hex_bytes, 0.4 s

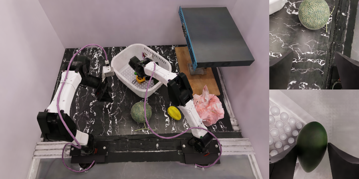R 128 891 615, 53 66 54, 83 -52 -18, 53. L -134 728 396, 81 58 -2, 20 -32 -93, 76. Camera 957, -2 87 50, 100 2 0

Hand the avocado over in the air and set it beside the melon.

A398D0348B31A51594DA28008008008008008001D3
